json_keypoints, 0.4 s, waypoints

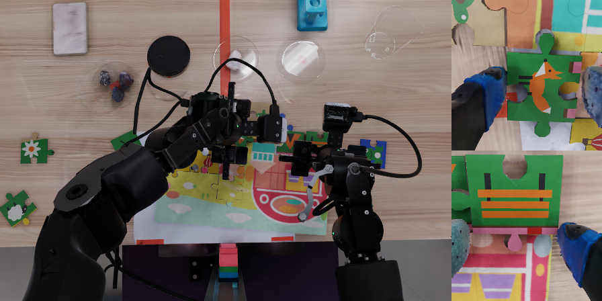R 244 -173 21, 27 -2 -96, -10 -99 -1, 51. L 277 -27 19, -2 -26 -96, -100 9 0, 43. Camera 160 3 848, 11 0 -99, -2 -100 0
{"right": {"points": [212.4, -170.0, 136.3, 248.0, -137.1, 20.9, 240.8, -208.1, 20.5]}, "left": {"points": [279.7, 5.1, 135.0, 245.7, -23.8, 19.2, 308.6, -29.3, 19.3]}}

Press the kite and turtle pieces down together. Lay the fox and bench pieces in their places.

{"right": {"points": [214.1, -170.7, 134.6, 248.0, -138.8, 19.2, 241.8, -204.2, 18.0]}, "left": {"points": [281.9, 1.4, 134.2, 249.9, -27.1, 18.4, 308.0, -32.0, 18.2]}}
